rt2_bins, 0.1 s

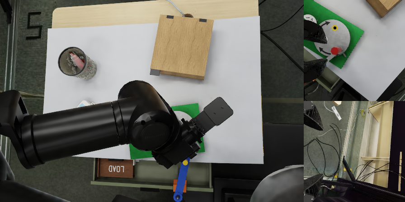R 486 -335 195, 79 22 -57, 27 -96 0, 92. L 114 235 143, 0 -7 -100, -78 -63 5, 33. Camera 147 216 865, 10 17 -98, 3 -99 -17

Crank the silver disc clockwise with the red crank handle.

0 128 128 128 128 128 128 0 130 127 128 131 127 132 160
